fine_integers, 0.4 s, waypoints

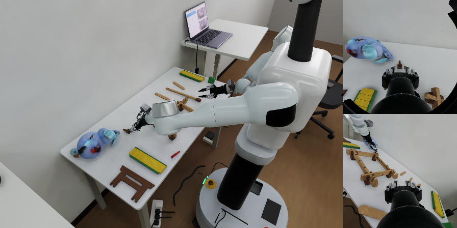R 473 -267 104, 88 28 -39, 45 -76 46, 40. L 689 196 44, 70 11 -70, 16 -99 0, 42. Camera -2 800 962, 41 -62 -67, -84 -55 0
47287,-26655,10395,23064,10244,16618,3962,68932,19607,4412,-28373,-2212,-11802,4198

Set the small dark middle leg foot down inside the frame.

47961,-28722,9189,27058,6084,13255,3974,68933,19611,4422,-28370,-2213,-11806,4298
